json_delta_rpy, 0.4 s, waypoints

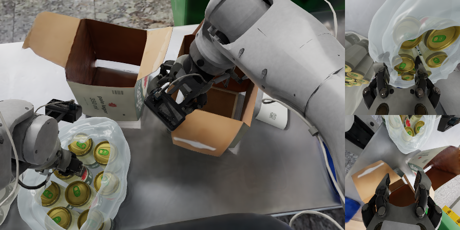R 445 -14 277, -13 50 -86, 76 61 24, 66. L 367 221 159, 0 -1 -100, -36 -93 1, 61. Camera 180 7 912, 35 -4 -94, -12 -99 0

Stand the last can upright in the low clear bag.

{"right": {"position": {"x": -0.5, "y": 1.2, "z": 1.0}, "rotation": {"roll": 0.5, "pitch": 0.1, "yaw": 0.0}, "grip": 0.54}, "left": {"position": {"x": -1.4, "y": 1.5, "z": -16.7}, "rotation": {"roll": 0.3, "pitch": 0.3, "yaw": 0.0}, "grip": 0.30}}
